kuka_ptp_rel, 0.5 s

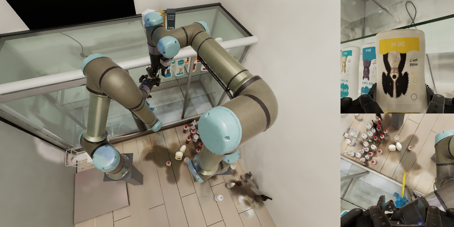R joints 115 -86 84 -89 -91 -14, 419 31 1024, -1 0 -100, -64 77 0, 56. L joints 44 -58 135 -244 -63 -5, 579 77 885, 94 -29 -19, 30 95 0, 70. Camera -197 1 1631, 52 -3 -86, -5 -100 1

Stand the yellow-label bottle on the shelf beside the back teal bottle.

R: GRIP(56.2)
L: PTP_REL {A1 8.95, A2 8.35, A3 -22.21, A4 14.26, A5 3.84, A6 -0.95}
L: GRIP(29.8)
